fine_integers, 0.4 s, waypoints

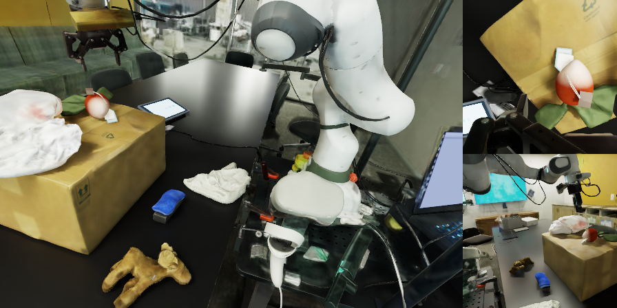R 725 86 452, 10 -25 -96, 53 83 -16, 90. Camera 185 661 647, 16 -84 -52, -95 -28 16
72452,8570,45226,8006,28504,-3208,8976

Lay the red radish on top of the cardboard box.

72072,8307,45147,7614,28513,-2882,9032
